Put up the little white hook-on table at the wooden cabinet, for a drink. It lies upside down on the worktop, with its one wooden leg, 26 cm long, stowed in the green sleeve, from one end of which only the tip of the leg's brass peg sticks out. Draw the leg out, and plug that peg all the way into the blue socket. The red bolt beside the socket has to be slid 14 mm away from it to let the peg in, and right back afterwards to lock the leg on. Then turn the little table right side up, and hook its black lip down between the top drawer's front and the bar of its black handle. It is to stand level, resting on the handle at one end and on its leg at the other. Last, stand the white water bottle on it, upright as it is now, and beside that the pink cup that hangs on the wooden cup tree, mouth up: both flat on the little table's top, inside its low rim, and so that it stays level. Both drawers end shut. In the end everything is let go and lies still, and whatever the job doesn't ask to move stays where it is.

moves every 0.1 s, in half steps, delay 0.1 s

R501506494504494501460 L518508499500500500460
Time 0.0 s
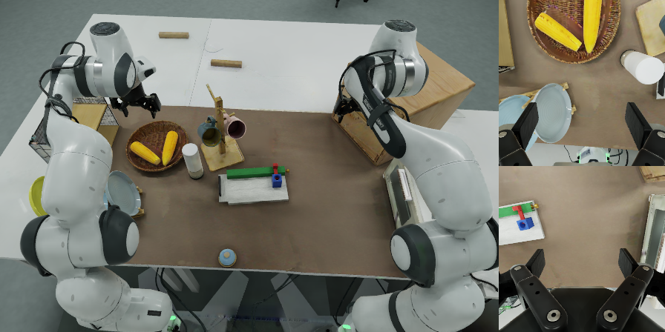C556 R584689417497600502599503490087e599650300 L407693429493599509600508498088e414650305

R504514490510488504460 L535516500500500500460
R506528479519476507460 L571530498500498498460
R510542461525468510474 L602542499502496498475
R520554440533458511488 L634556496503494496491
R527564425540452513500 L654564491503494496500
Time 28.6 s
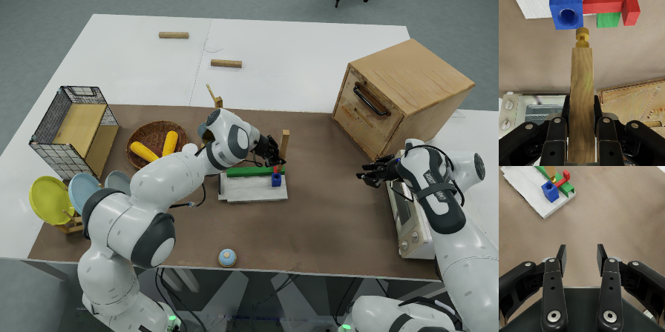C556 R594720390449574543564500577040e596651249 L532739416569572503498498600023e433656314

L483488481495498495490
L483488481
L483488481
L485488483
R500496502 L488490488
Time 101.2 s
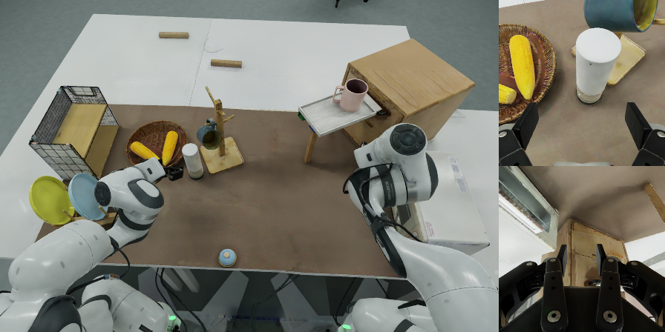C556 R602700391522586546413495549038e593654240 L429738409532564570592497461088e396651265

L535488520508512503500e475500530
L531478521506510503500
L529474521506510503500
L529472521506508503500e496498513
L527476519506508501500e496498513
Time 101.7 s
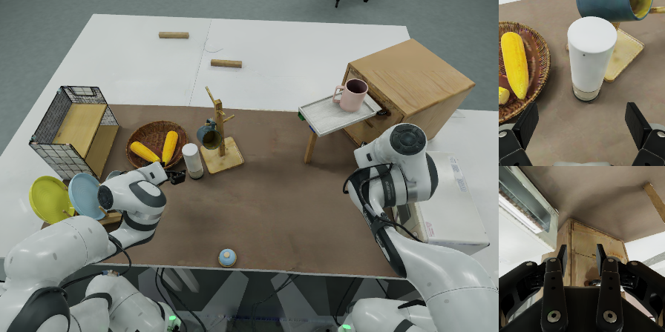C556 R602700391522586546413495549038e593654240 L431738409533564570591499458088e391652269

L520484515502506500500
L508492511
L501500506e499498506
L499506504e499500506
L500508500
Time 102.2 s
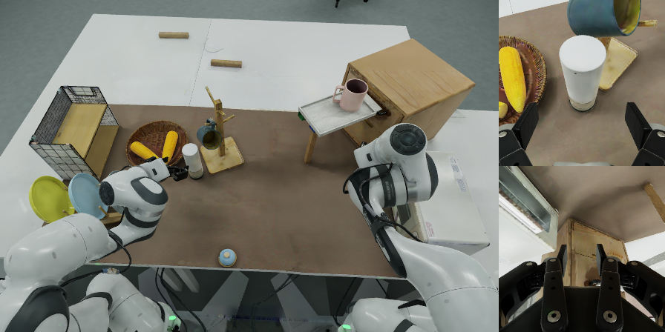C556 R602700391522586546413495549038e593654240 L433735411534562570589501455088e391652270

L500508498
L502506498
L502502498
hold
hold
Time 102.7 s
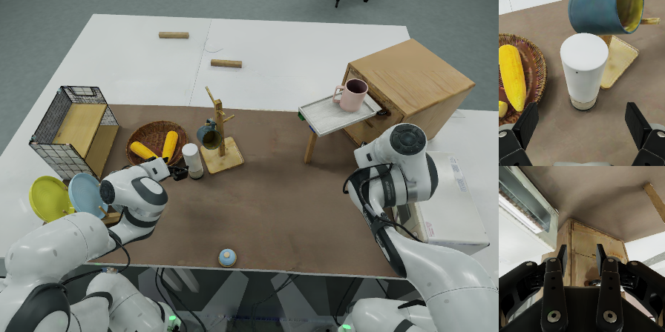C556 R602700391522586546413495549038e593654240 L433736412534563570590500456088e391651270

hold
hold
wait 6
L506506511
L512512524
L516518537
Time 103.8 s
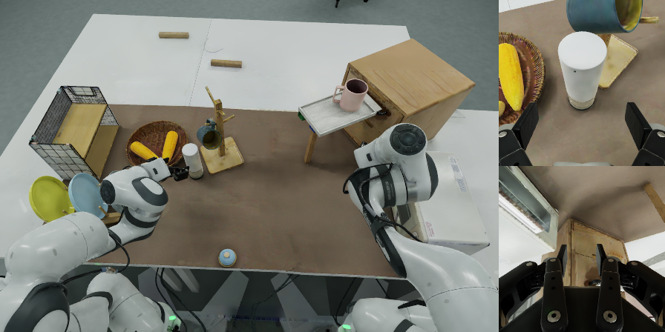C556 R602700391522586546413495549038e593654240 L435738412536564569589498455088e389652274

L516520549
L514522553503498505500
L511524555503498507500
L508522552503498507500
L506520550503496507500
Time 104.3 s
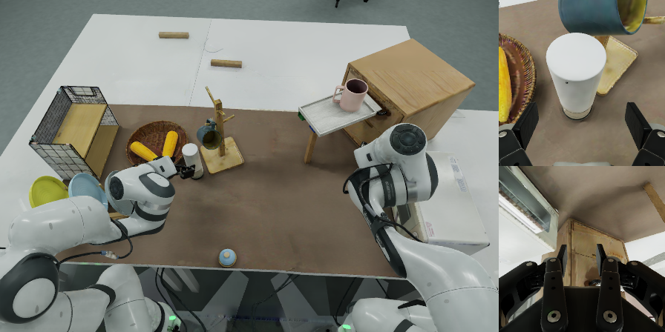C556 R602700391522586546413495549038e593654240 L439744418537564568589497455088e381654288

L506516550505498505500
L506512548505498505500
L508510548506498503500e474526569
L508508548506498501500
L508506548506498499500
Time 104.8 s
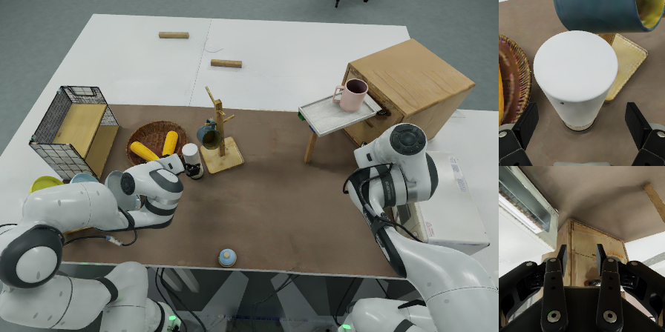C556 R602700391522586546413495549038e593654240 L442751424535565567589500454088e378657302

L507506546506496499500
L502496537506496499500e490516535
L497488528504496499500e495510517
L490480523504496499500
L489478520506496499500
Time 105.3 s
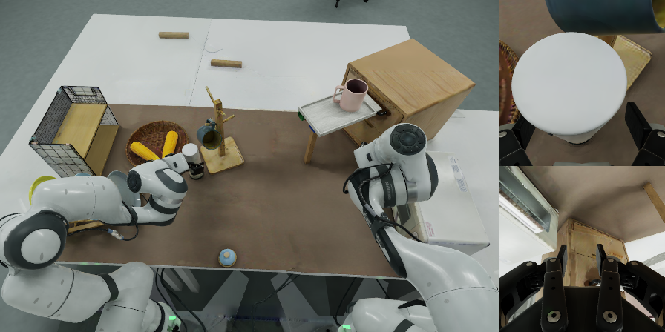C556 R602700391522586546413495549038e593654240 L444754427535565567589499454088e376660309

L489478518506496499500
L489480518506496499500e498502500
L491482515e500500500
L494488511
L495494505
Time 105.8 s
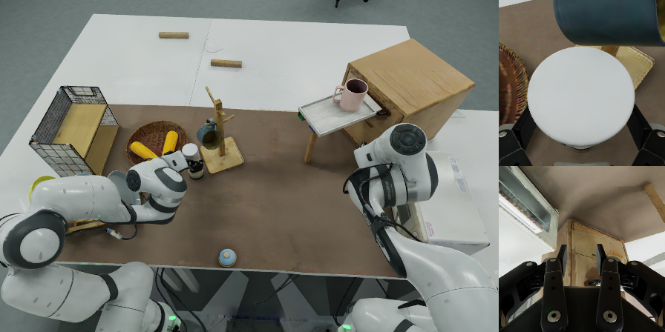C556 R602700391522586546413495549038e593654240 L443752430535563569589500455088e376661309

L498498502
hold
hold
L501502496
L501502496
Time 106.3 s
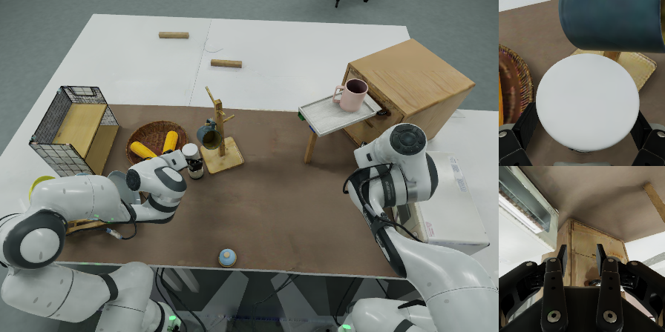C556 R602700391522586546413495549038e593654240 L442751430535563570590500456088e376661309

L499504496
L499504496
L499504496
L499502496
hold
hold
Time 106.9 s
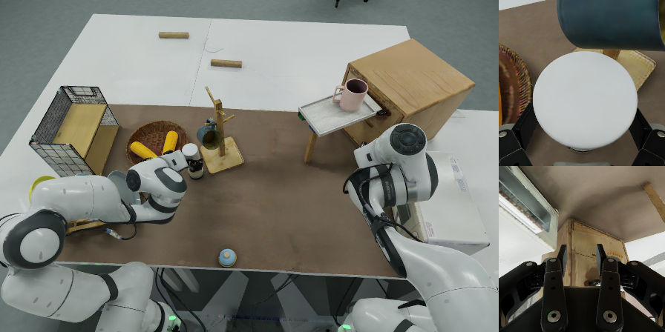C556 R602700391522586546413495549038e593654240 L443751430535563570590500455088e376661309

hold
hold
hold
hold
hold
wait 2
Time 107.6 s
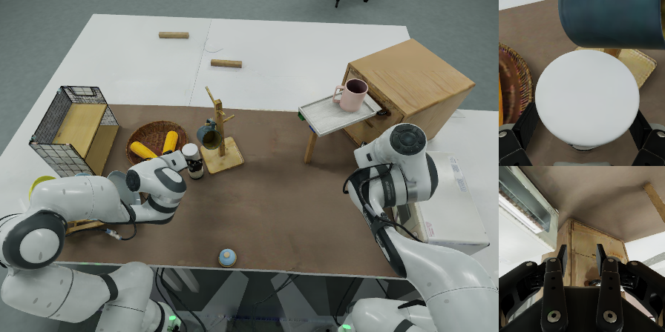C556 R602700391522586546413495549038e593654240 L442751430535563570590500456088e376661309

hold
hold
L500500500498500500460
L500500500498500500460
L500500500498500500460
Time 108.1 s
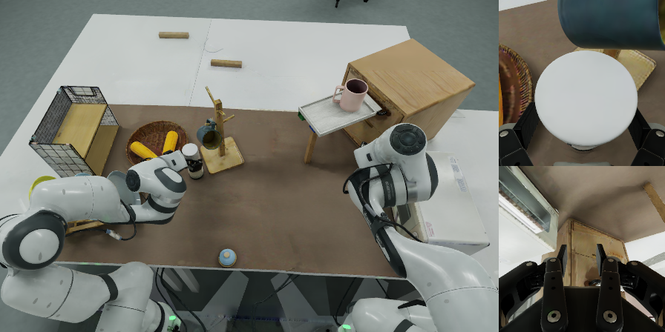C556 R602700391522586546413495549038e593654240 L442751430535563570590500456070e376660309

L500502500498500502460
L500504500498500502460
L500504500498498502460
L495486495498498500460
L490470488
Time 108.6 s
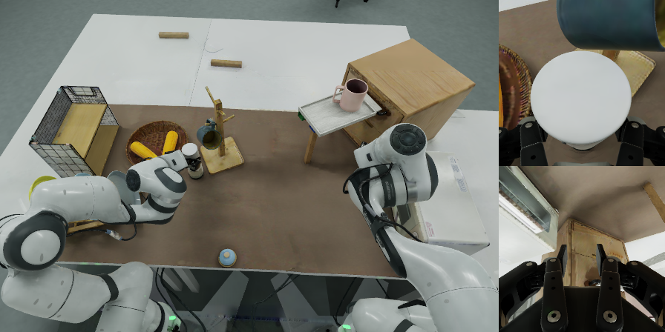C556 R602700391522586546413495549038e593654240 L442750429535563569590499456061e379658304

L477446470
L466428458
L469442465503502505490
L461442453505502507490
L455434440505502507490
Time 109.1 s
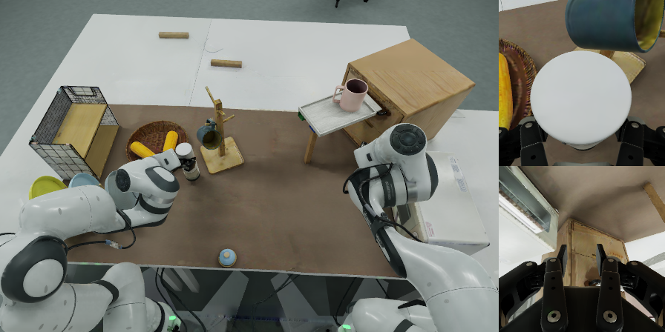C556 R602700391522586546413495549038e593654240 L438742421534565568590498456061e387652287

L453408427506504503490e563494316
L449388415506504501490e561514289
L475358419506508501490e559528291
L501330421510514502490e547542299
L539310437512518500490
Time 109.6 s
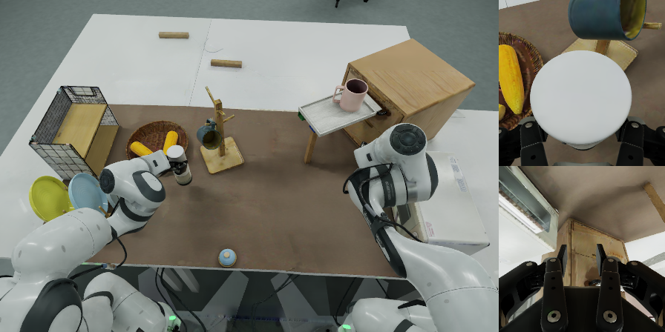C556 R602700391522586546413495549038e593654240 L434730412536567565588497453061e397651267

L568308456514522500490
L589316476512524500490
L599320492512524500490
L606332507510522500490
L613340517510522500490
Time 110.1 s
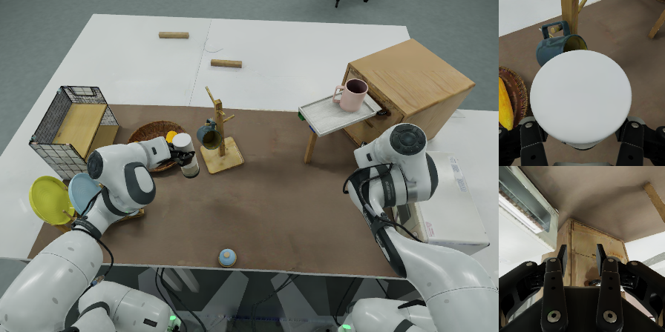C556 R602700391522586546413495549038e593654240 L450703406546565560581498441061e403654253

L623356526510520500490
L634368536508518501490
L644388546508514501490
L650400551508512499490
L653414558508510499490
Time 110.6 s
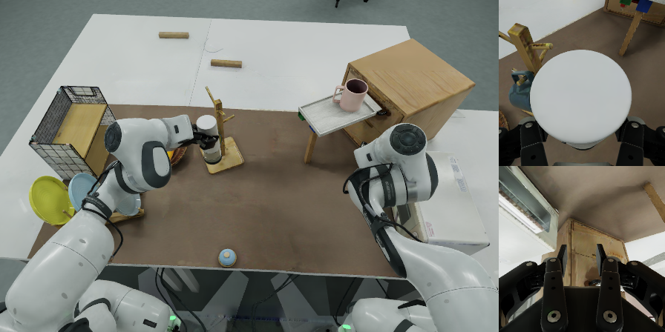C556 R602700391522586546413495549038e593654240 L474687409552565555574498433061e408651261

L654422562508508499490
L653424566510506500490
L655424570512506498490
L657424570513506496490
L659422571513506496490
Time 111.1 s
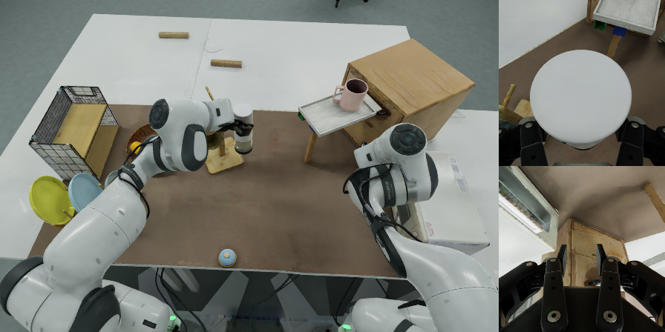C556 R602700391522586546413495549038e593654240 L502684417554567551570498429061e416648278

L659420571513504496490
L661418569513504494490
L663416569513504494490
L665416570513506494490
L665416570513506492490
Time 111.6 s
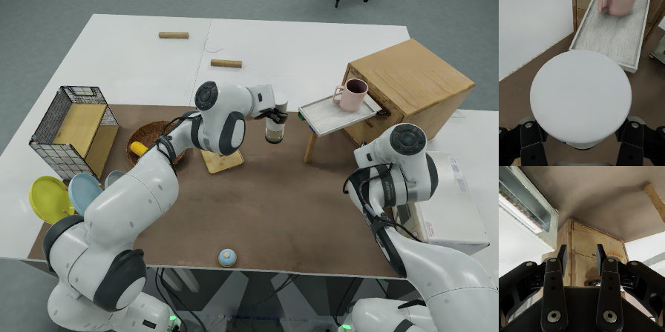C556 R602700391522586546413495549038e593654240 L529680426555567550569499427061e427650298

L667416570511506492490
L663422569511506494490
L659424569511506494490
L642438572511504494490
L625450577511504494490
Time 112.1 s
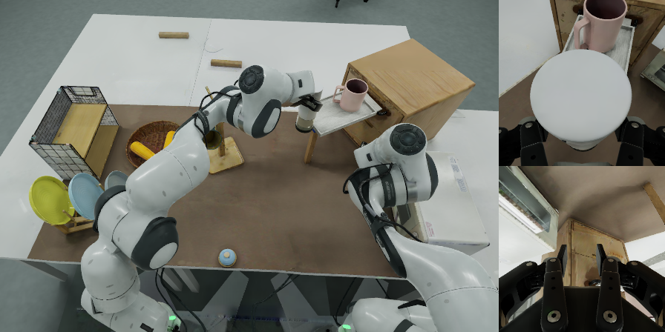C556 R602700391522586546413495549038e593654240 L558678437556567548566498425062e441663321

L603458574511502494490
L588460567513502492490
L563454549513500492490
L544442530515500492490
L528436515515500492490
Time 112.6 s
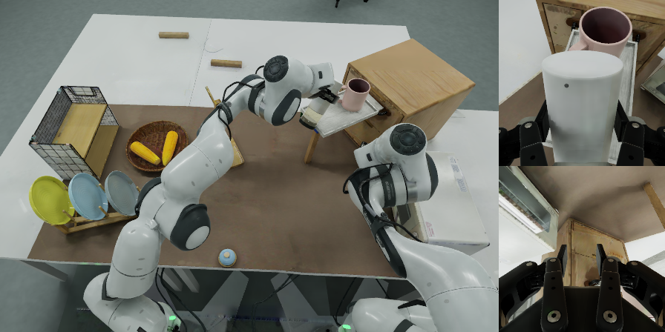C556 R602700391522586546413495549038e593654240 L569683446557568546565497424062e453677333

L517430505515500494490
L512430500515500494490
L511428498517500495490
L509436495513500494490
L505452497511498496490
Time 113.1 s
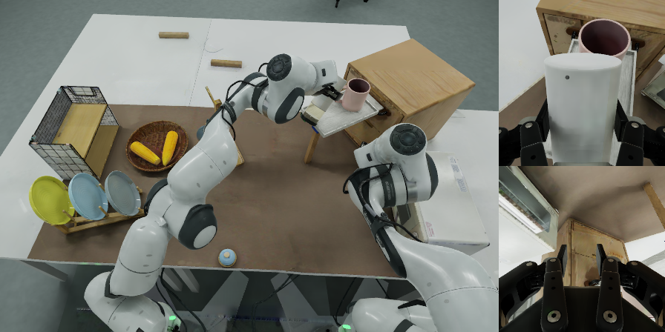C556 R602700391522586546413495549038e593654240 L570677446558565549565499424061e455680334

L500474502507498497490
L497490504
L495500503
L496504501
L498504500
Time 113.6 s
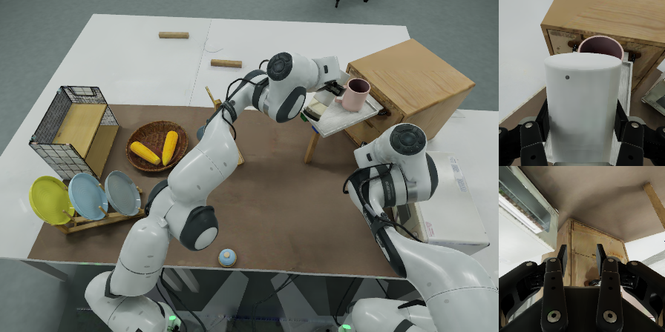C556 R602700391522586546413495549038e593654240 L571673447559562552566501424061e456681334

L498504498
L498506498
L498504498
L498504498
hold
L496498497
L496498497
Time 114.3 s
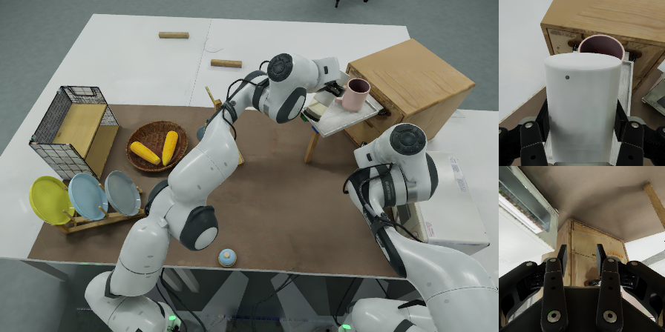C556 R602700391522586546413495549038e593654240 L571674447559562552566500425061e455679333

L496498497
L493488495503502494490
L491480492508504489490
L488472486511506484490
L485470479513508482490
L484474475513510480490
L484478475515510480490
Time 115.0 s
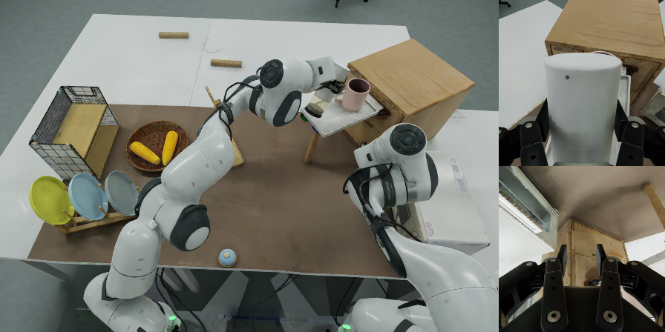C556 R602700391522586546413495549038e593654240 L570668447566550556565499424061e450673331

L489488478515510480490
L493494483517508481490
L500500488518508479490
L503502494518508479490
L504502499518508479490
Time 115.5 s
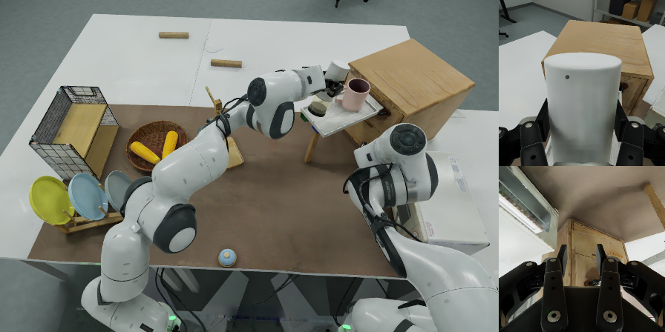C556 R602700391522586546413495549038e593654240 L570666444576532557561498421061e444668329

L506498503520506479490
L507496509520506477490
L510496516518506475490
L509498522519506473490
L506498527517504472490
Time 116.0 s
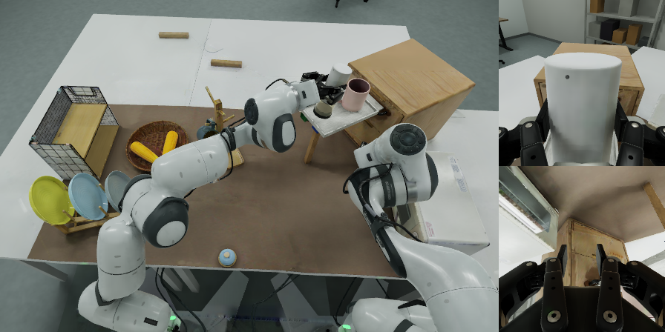C556 R602700391522586546413495549038e593654240 L573666442581516556557499418061e441670333

L501504533516502474490
L496512536514502476490
L492518537512500478490
L488522538511500482490
L485514540509498485490
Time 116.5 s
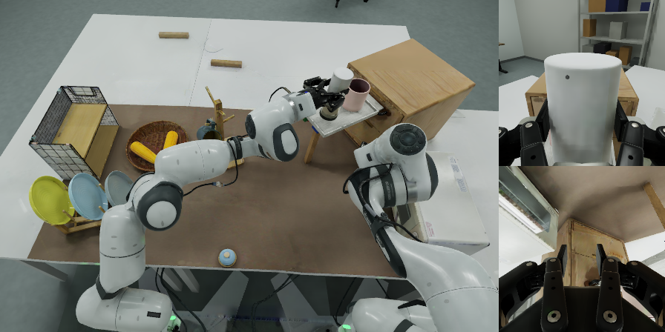C556 R602700391522586546413495549038e593654240 L575669441584502554554500416061e438678343

L484506538504498490490
L484496536501496492490
L484490534501496494490
L485488532503496494490
L485490532503496496490
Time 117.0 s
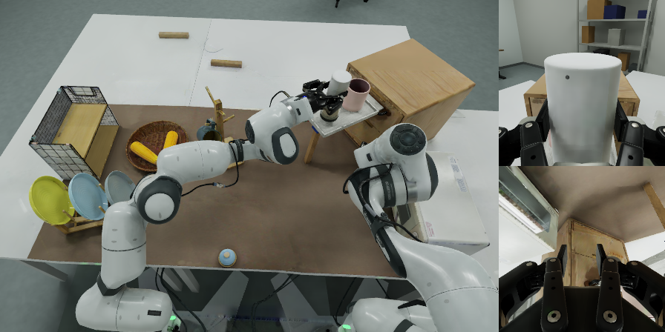C556 R602700391522586546413495549038e593654240 L574670442584498554554499416061e436683347

L487494532
L492496525
L498498514
L503498505
L506498499
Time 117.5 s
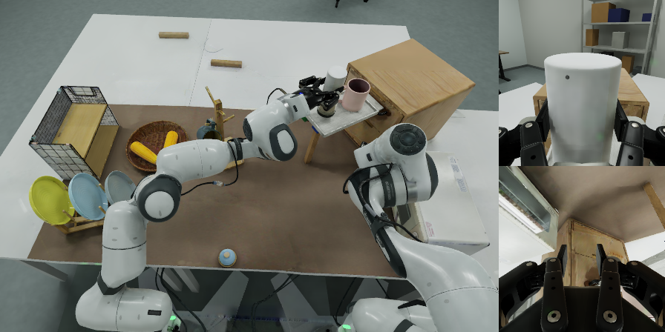C556 R602700391522586546413495549038e593654240 L572670446583497555555499417061e436684348

L507498497
L507498495
L505500497
L504502499
hold
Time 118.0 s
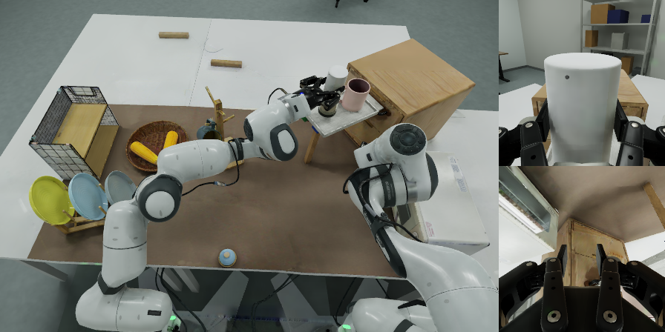C556 R602700391522586546413495549038e593654240 L573670446584496555555499416061e437685349

hold
hold
hold
L498512500
L500522500500500498490
L500528498
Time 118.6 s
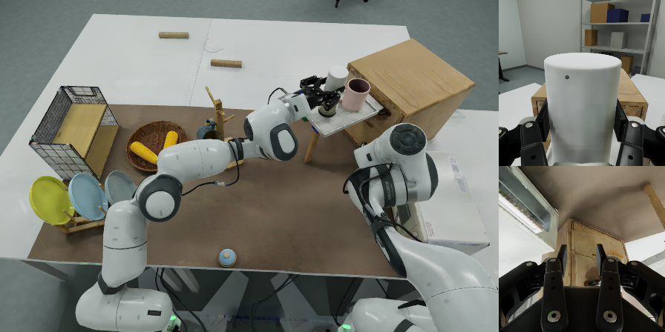C556 R602700391522586546413495549038e593654240 L573670446584497555555499416061e437685349

L499530496
L497524493
L495518491
L496516489
L494516489
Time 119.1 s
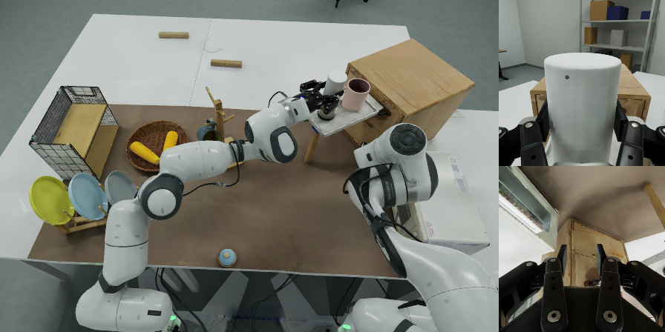C556 R602700391522586546413495549038e593654240 L574676447584497554554499416061e437688351

L494510489
L494508489
L494508489
L494508489
L494508489
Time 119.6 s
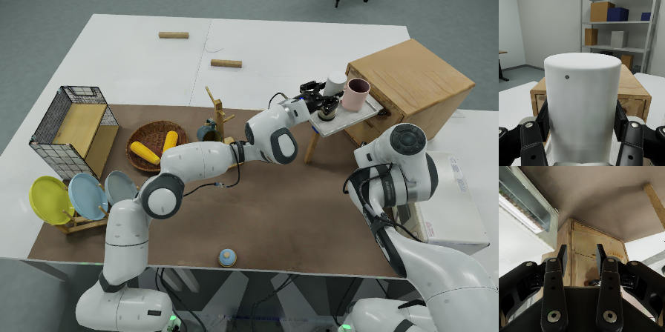C556 R602700391522586546413495549038e593654240 L574676447584496555555499416061e437689351

L494508489
L495510491
L497510495
L498510500
L500510500
